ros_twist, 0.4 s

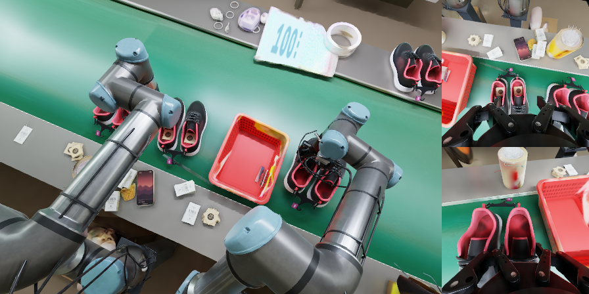R 623 -294 89, -34 6 -94, 16 99 0, 73. L 540 306 212, -14 -4 -99, -17 98 -2, 88. Camera 280 -55 1025, 28 12 -95, 38 -92 0

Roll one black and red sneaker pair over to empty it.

right_twist: {linear: {x: -0.002, y: 0.000, z: -0.035}, angular: {x: 0.00, y: 0.00, z: 0.00}}
right_gripper: {position: 0.035}
left_twist: {linear: {x: 0.042, y: 0.011, z: -0.152}, angular: {x: 0.00, y: 0.17, z: 0.04}}
left_gripper: {position: 0.088}
